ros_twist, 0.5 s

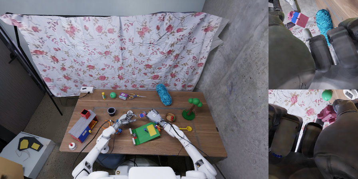R 587 -40 166, 66 36 -65, -52 -41 -75, 22, tips -56 -152 228, -54 -183 229, -26 -142 131, -7 -150 124, 12 -154 121. L 546 49 156, -11 -99 -2, 90 -9 -43, 45, tips -57 138 228, -58 194 228, -20 146 129, -1 149 124, 18 153 119. Camera -65 66 1251, 66 -1 -75, 0 -100 0

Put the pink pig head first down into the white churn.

right_twist: {linear: {x: 0.000, y: 0.000, z: 0.000}, angular: {x: 0.00, y: 0.00, z: 0.00}}
right_gripper: {position: 0.000}
right_thumb: {thumb_x: 0.000, thumb_y: 0.000, thumb_z: 0.000}
right_index: {index_x: 0.000, index_y: 0.000, index_z: 0.000}
right_middle: {middle_x: 0.000, middle_y: 0.000, middle_z: 0.000}
right_ring: {ring_x: 0.000, ring_y: 0.000, ring_z: 0.000}
right_little: {little_x: 0.000, little_y: 0.000, little_z: 0.000}
left_twist: {linear: {x: 0.016, y: -0.006, z: 0.002}, angular: {x: -0.15, y: 0.09, z: 0.05}}
left_gripper: {position: 0.046}
left_thumb: {thumb_x: 0.000, thumb_y: 0.000, thumb_z: 0.000}
left_index: {index_x: 0.000, index_y: 0.000, index_z: 0.000}
left_middle: {middle_x: 0.000, middle_y: 0.000, middle_z: 0.000}
left_ring: {ring_x: 0.000, ring_y: 0.000, ring_z: 0.000}
left_little: {little_x: 0.000, little_y: 0.000, little_z: 0.000}
